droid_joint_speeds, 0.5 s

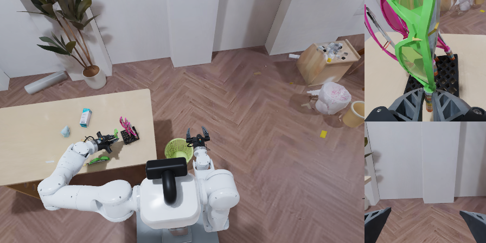R joints -109 -91 88 -101 0 0 0, 478 -179 75, 99 3 -13, 2 -100 -4, 85. L joints 33 -14 2 -78 -49 -21 -33, 461 332 87, 54 -62 -57, -84 -48 -27, 10. Camera -193 -44 1326, 51 -3 -86, -10 -99 -2

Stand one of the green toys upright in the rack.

[0.00, 0.00, 0.00, 0.00, 0.00, 0.00, 0.00, 0.00, 0.25, -0.13, -0.11, 0.17, -0.23, -0.32, 0.04, 1.00]
